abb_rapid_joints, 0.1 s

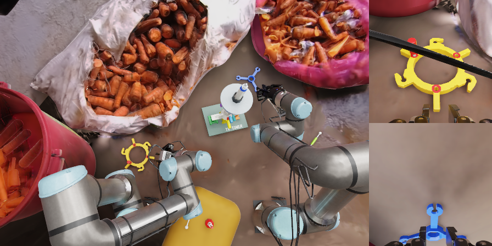R joints -81 -115 -127 11 100 -12, 610 -291 57, 58 26 -77, -41 91 0, 28. L joints 21 -96 140 -99 -70 -335, 268 213 51, 12 63 -77, 98 -19 0, 26. Camera 139 92 1265, 24 0 -97, 0 -100 0
T_ROB_R: MoveAbsJ [-81.1,-115.3,-127.4,11.4,99.7,-12.0], vmax, fine, tool0;
T_ROB_R: g_MoveTo 27.8;
T_ROB_L: MoveAbsJ [20.5,-96.0,140.4,-99.0,-70.4,-334.9], vmax, fine, tool0;
T_ROB_L: g_MoveTo 26.4;

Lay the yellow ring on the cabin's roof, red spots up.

T_ROB_R: MoveAbsJ [-81.1,-115.3,-127.4,11.4,99.8,-12.0], vmax, fine, tool0;
T_ROB_R: g_MoveTo 28.0;
T_ROB_L: MoveAbsJ [22.7,-93.4,144.3,-106.0,-69.2,-333.0], vmax, fine, tool0;
T_ROB_L: g_MoveTo 26.0;
